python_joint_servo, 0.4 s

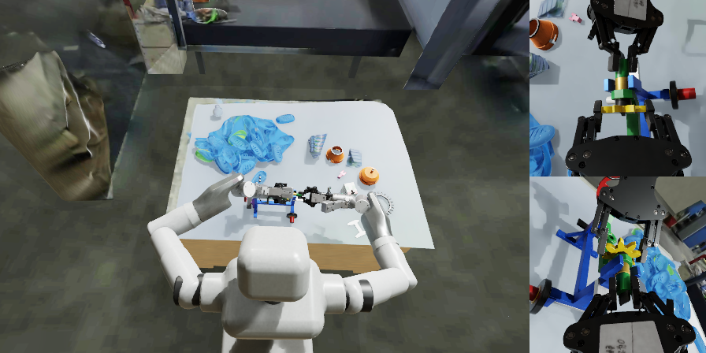R joints 26 49 -37 -77 18 -46 50, 444 -133 148, 21 96 -18, 70 -2 71, 16. L joints -58 35 71 -102 -18 30 -36, 445 -67 153, 28 -71 -65, -90 3 -43, 49. Camera -122 19 1243, 51 1 -86, 3 -100 1
right.servo_j([0.448, 0.862, -0.640, -1.351, 0.322, -0.811, 0.880])
right.gripper.move(0.016)
left.servo_j([-1.020, 0.610, 1.242, -1.774, -0.321, 0.526, -0.637])
left.gripper.move(0.049)

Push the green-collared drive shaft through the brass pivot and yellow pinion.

right.servo_j([0.447, 0.861, -0.641, -1.351, 0.327, -0.809, 0.881])
right.gripper.move(0.028)
left.gripper.move(0.062)
